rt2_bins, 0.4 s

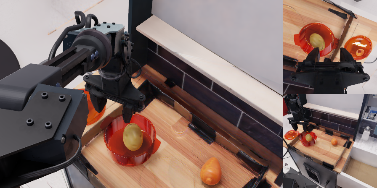R 243 171 81, 2 1 -100, -38 93 1, 40. Camera 12 -132 597, 43 45 -79, 73 -69 0

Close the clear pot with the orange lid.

0 125 166 129 130 128 126 65
